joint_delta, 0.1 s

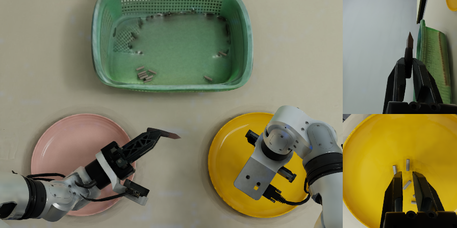R joints -65 -52 76 35 2 -47 83, 265 -160 34, -23 9 -97, 47 88 -3, 14. L joints -65 54 -119 -13 13 22 58, 294 33 106, 65 -76 9, 11 -3 -99, 11. Camera 81 -18 927, 30 3 -95, 11 -99 0

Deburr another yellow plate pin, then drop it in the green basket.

R506503506470490539494501 L500500500500500500500489
